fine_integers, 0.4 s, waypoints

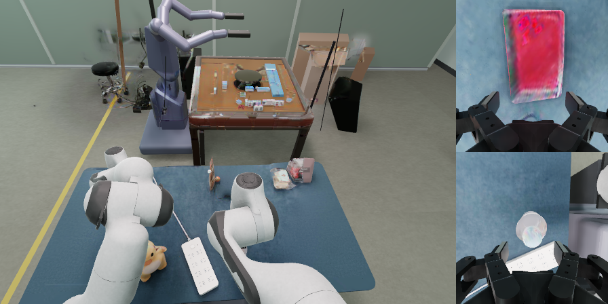R 290 -127 265, 0 0 -100, -100 0 0, 60. L 588 407 52, -7 5 -100, -70 70 9, 85. Camera -89 -42 1081, 70 -4 -71, -3 -100 4
29008,-12659,26500,22237,-22152,48,5956,58850,40695,5242,11851,-28614,-1185,8497

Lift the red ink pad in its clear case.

29014,-12668,26550,22225,-22156,58,5995,58880,41669,3082,12423,-28363,-1262,8500
